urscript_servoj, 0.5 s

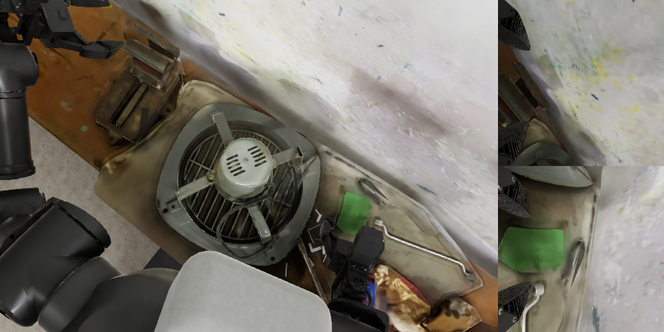R joints 20 -6 15 -131 3 60 4, 382 -112 25, 66 21 -72, 30 -95 0, 85. L joints 8 32 51 -103 -8 36 -87, 379 547 215, 70 -40 -60, -50 -87 -1, 92. Camera 164 32 1105, 15 12 -98, 61 -79 0
servoj([0.3470, -0.1047, 0.2672, -2.2866, 0.0568, 1.0552, 0.0716]) # right
rq_move(20) # right
servoj([0.1482, 0.5543, 0.8978, -1.8026, -0.1469, 0.6227, -1.5217]) # left
rq_move(0) # left

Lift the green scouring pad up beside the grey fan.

servoj([0.3343, -0.1745, 0.2804, -2.2501, -0.0760, 1.0100, -0.0313]) # right
rq_move(19) # right
